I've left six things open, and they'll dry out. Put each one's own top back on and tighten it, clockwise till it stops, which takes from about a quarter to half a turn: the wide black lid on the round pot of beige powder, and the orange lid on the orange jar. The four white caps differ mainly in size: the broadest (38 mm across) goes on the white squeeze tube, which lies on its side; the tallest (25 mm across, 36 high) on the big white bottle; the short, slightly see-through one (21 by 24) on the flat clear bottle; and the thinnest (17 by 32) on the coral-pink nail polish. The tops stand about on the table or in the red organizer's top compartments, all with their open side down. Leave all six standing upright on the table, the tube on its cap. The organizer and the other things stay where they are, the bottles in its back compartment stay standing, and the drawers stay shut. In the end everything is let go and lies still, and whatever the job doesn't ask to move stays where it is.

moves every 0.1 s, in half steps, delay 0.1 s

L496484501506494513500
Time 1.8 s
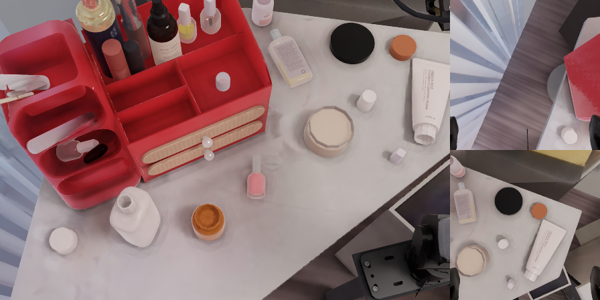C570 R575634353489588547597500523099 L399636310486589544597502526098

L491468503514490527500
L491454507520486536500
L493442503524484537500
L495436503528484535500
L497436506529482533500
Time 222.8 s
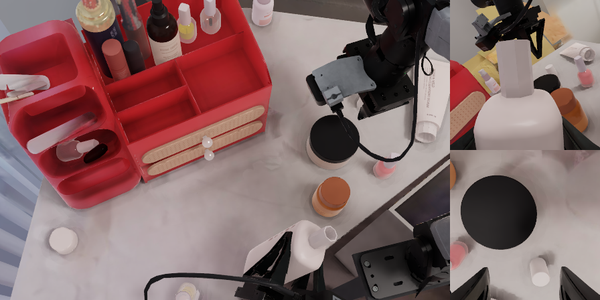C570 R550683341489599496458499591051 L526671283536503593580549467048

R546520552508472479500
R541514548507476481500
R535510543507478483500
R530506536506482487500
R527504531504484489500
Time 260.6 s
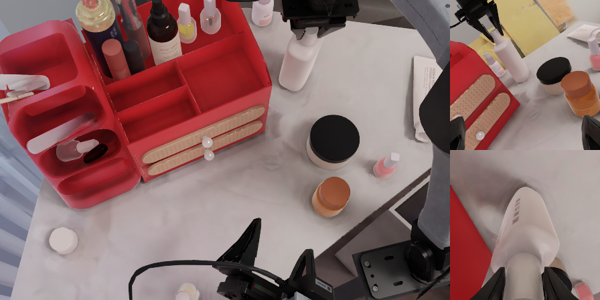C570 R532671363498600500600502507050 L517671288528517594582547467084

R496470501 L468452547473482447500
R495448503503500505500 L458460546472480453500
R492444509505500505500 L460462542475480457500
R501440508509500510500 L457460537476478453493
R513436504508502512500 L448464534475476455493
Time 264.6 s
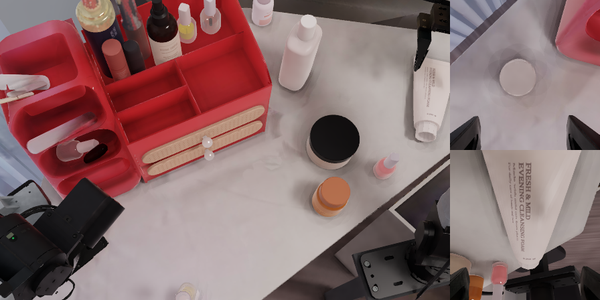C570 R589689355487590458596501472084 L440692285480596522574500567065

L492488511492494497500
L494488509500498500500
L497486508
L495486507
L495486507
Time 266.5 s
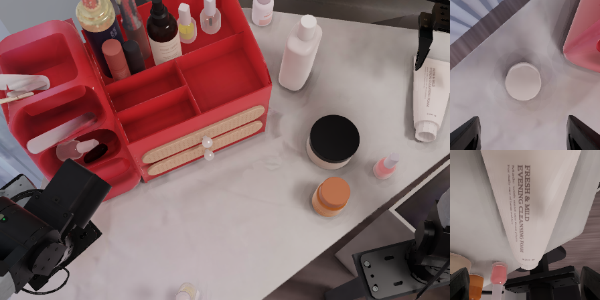C570 R589689355486590458596501472084 L439691286480596518572502569065

hold
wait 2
R500522490 L492522499498500502505
R501544480498502500500 L484544499495500503505
R498562465 L480564497493502503508
R495558459494502501500 L476576488489502506505
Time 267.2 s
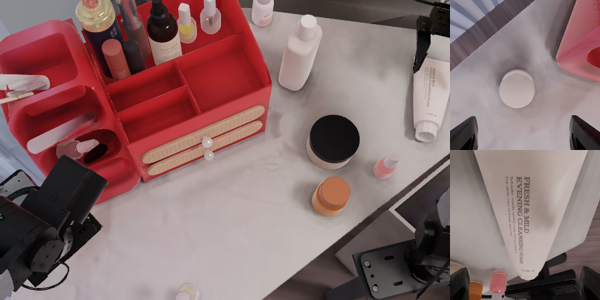C570 R589695354486590458596501472084 L438693289481596520571499570072

R494542464 L480568484487504506500
R493530470 L483560483489504506500
R494524475 L487552483489504504500
R494520475 L487548483489502504500
R494514479 L487544483489502502500
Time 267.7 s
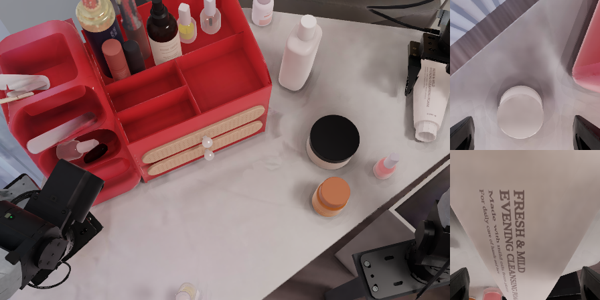C570 R589704350486589456596501471084 L436701290480596519572501570074

R495510481 L489542482491502503500
R495508483 L489542480489502502500
R494504485 L491536480489502502500
R496498487 L494530485492500501500
R495494491 L500526490496500499500
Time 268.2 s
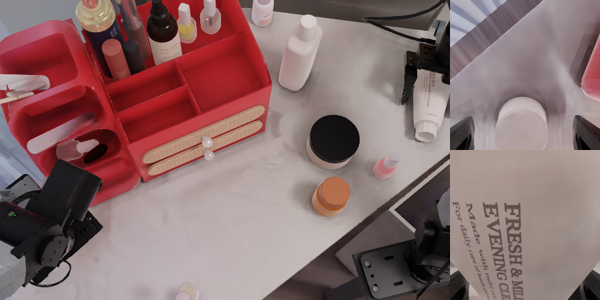C570 R588707348486588455596501471084 L435704291479596519572501569074

R497494491 L500524488
R497494491 L497524481494500501500
R497494491 L495524479492500501500
R497492491 L495524479492500501500
R497492491 L495524479492500501500
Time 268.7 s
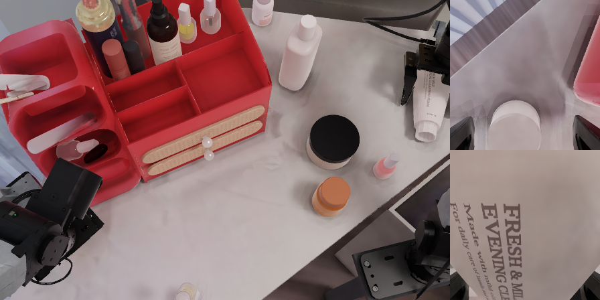C570 R588707348486588455596501471084 L435704292480596521572500570074

R497492493 L495524479492500501500
R497494495 L495524479492500501500
R497494495 L495524479492500501500
R499494496 L495524479492500501500
R497494495 L497518483494500501500
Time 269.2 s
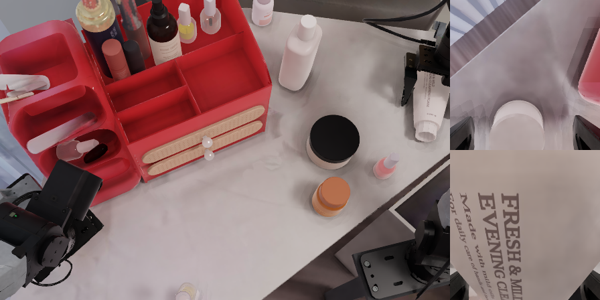C570 R588707348486588456596501471084 L435705291480596520572501570074

R499494496 L500512490
R497494495 L503506496
R499494496 L503504496
R499494496 L503504496
R499494496 L502504498
R499494496 L502504498
R499494496 L503504496
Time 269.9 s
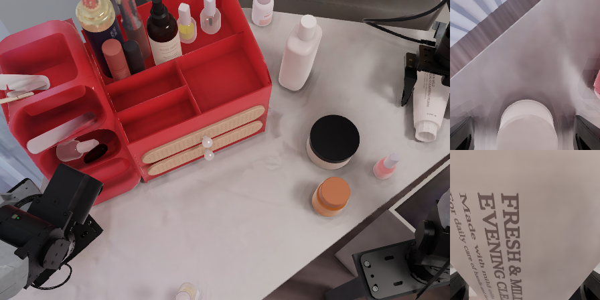C570 R588707347486588456596501471084 L435707290479596518572502569074

R498494498 L503504496
R498496500 L503504496
L503504496
L503504496
L503504496
R498500498498500500460 L500504498498500498460
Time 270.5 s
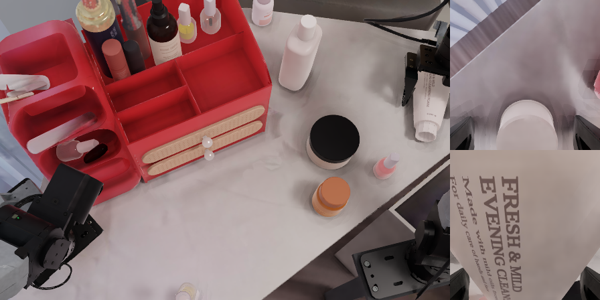C570 R588706347486589457596501471084 L435707290479596518572502569074

R498500500498500500460 L502502498498500498460
R498500500498500500460 L502502498498500500460
R498500500500500500460 L500502498498500500463
R498500500500500500460 L500500498500500500464
R498500498498500500460 L500498500500500500464
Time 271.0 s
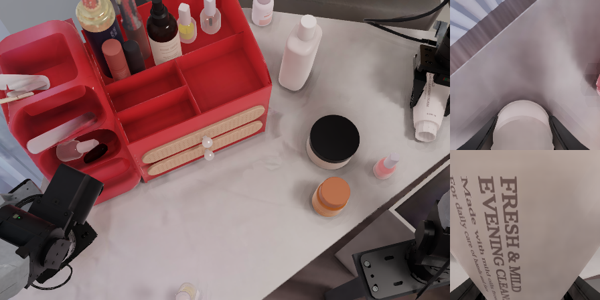C570 R588706347486589457596501471056 L435707289480596518572503569037

L500500500
R489460506502502500490 L503464505502500498490
R478418512506506501490 L507428509505500497490
R455410517511512506490 L514410511516496491490
R434422527519516507490 L526408517527492482490
R414440516514520513490 L524420500524490480490
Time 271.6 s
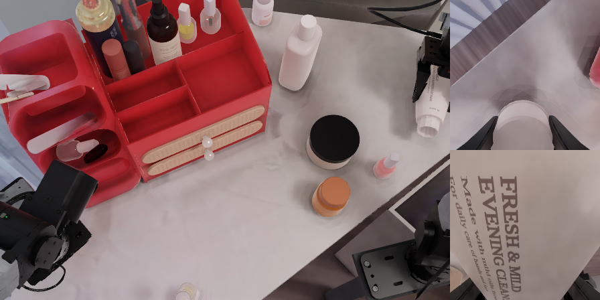C570 R584695347482590460594504467056 L435698287481596519571500570037

R430460508506518511490 L522440500519490483490
R427464498502520513490 L526438504522492479490
R423464485498522512490 L530432503524492478490
R411462475496524513490 L534420502527492474490
R431470476494518511490 L528436505522494479490
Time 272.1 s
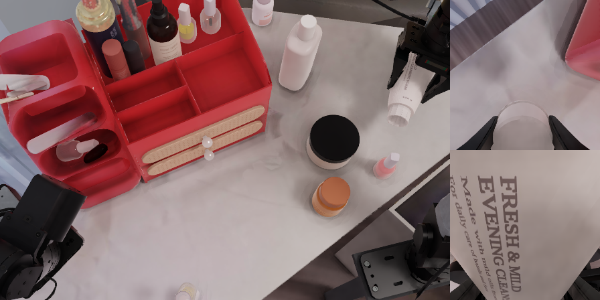C570 R570689346472590466590512457056 L438688285489595529568486572037

R429472474494520513490 L532432516522496479490
R424474471494522513490 L539424521524500480490
R410468466493522515490 L548408527528502476490
R409468464493524515490 L554406530528504476490
R412474457489526516490 L555410532526504478490
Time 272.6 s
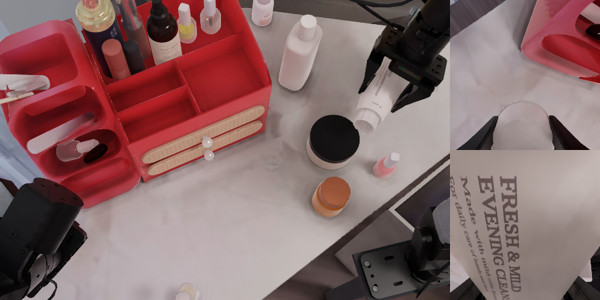C570 R556683340462587468583517447056 L446676288502591542566467568037

R413478449485526516490 L557412534526504480490
R437482465486520512490 L540432527521500485490
R439480463483520513490 L544438526519500485490
R436480457483520513490 L554436528519502483490
R425476442481520515490 L570426532522504477490
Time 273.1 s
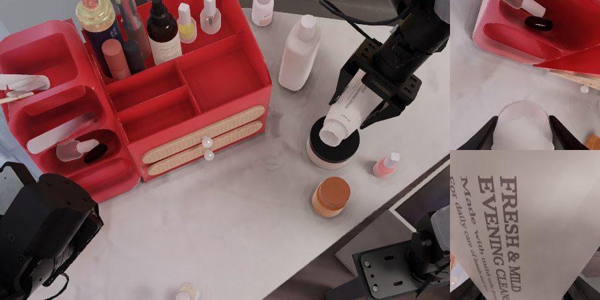C570 R544681331452582468575519437056 L456666293513585551564453561037

R440478457486516512490 L547440522517502483490
R442474458483518513490 L550448519517500485490
R439472453481520515490 L563448521519500483490
R429466439479522517490 L579440526522500479490
R447470456482518513490 L552450519517496485490
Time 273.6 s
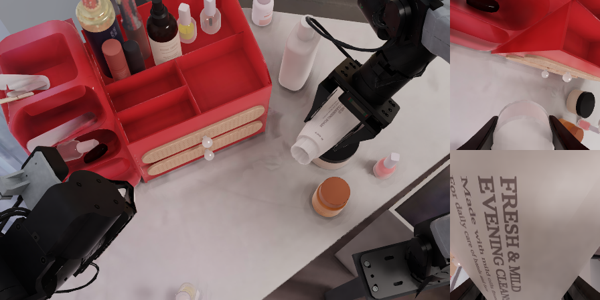C570 R533677322443576468567521429056 L470660297523578558562442553037

R449468453478518512490 L551452509515494482490
R448468448477516514490 L564444505520494477490
R438462435475516516490 L581436504523496471490
R454466451478514512490 L554448505518492479490
R458464448474514512490 L551448499516490476490
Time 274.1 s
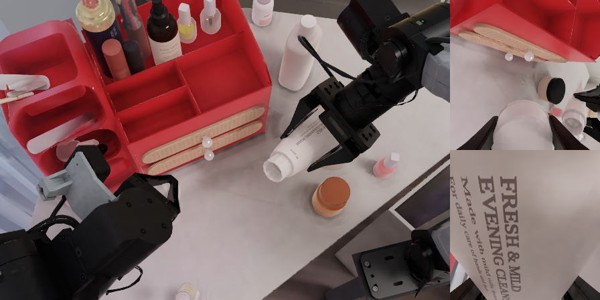C570 R524671312434569469559522422056 L483656296532570564556432547037

R461466445472512511490 L558442494517490472490
R460462436471510513490 L567440489517492470490
R467466446472508511490 L552446493515492474490
R477478466477506506490 L542460501512492478490
R486490485484504501490 L535470506509492483490
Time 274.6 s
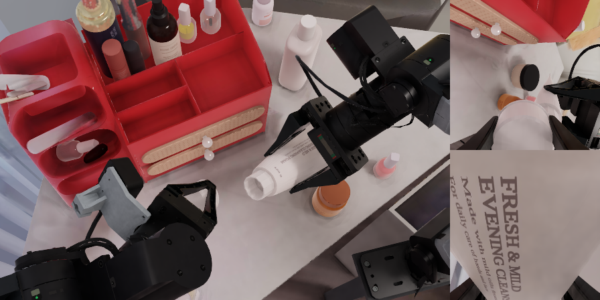C570 R518665304428561467553519418056 L494652294540561569547422542037

R491496494490502500490 L531480507506494489490
R492496497 L527486507506496491490
R492498497496498501490 L524482504506496491490
R492498499 L520484503505496493490
R492498501498498500490 L520488503505498493490
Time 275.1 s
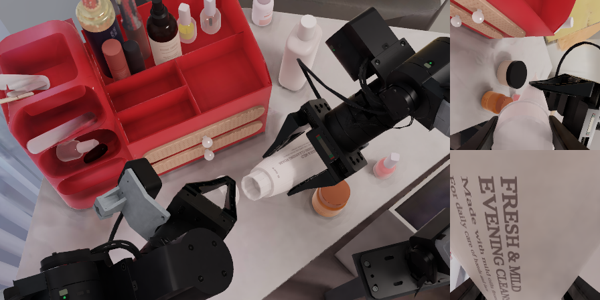C570 R518665304427560467551516416056 L499652295541557571541419542037

R492498501 L520488503505498493490
R494498501 L514490500
R494498501 L506496499500500500490
R492498501 L503496496500502500490
R492498501 L503492496
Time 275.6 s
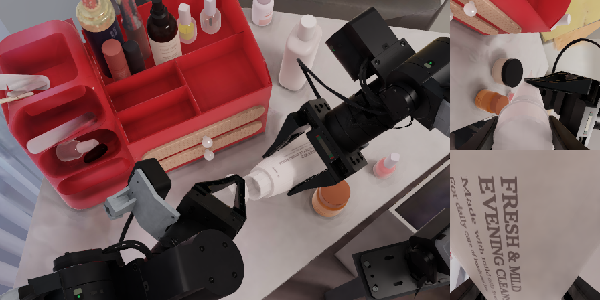C570 R518665304427560467551516416056 L502652296542556572539418541037

R494498501 L503492496
R494498501 L502492498
R492498501 L503492496
R492498501 L503492496
R492498501 L503492496
R494498501 L502492498
R492498501 L502492498
R494498501 L502492498
R493498503 L502492498
R494498501 L502492498
R494498501 L502492498
R494496501 L502492498
R494496501 L502492498
R496498501 L510498502498500498490
R498498502500500500490 L515502505497500495490
R500500500 L519506505497500495490
L515504507497498493490
L515502509497496493490
L515504509497496491490
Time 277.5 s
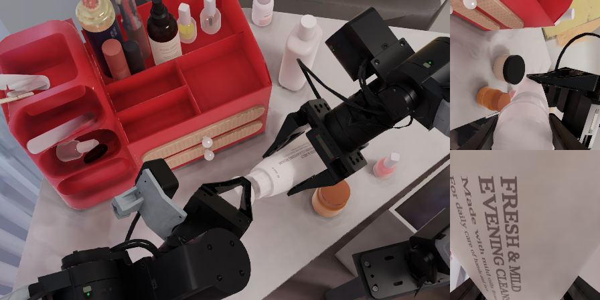C570 R518665304428560467551515416056 L504653295543557570540418541037

L518506511495496491490
L516508511495494491490
L513508508495494495490
L507502507497494495490
L505498507499496496490
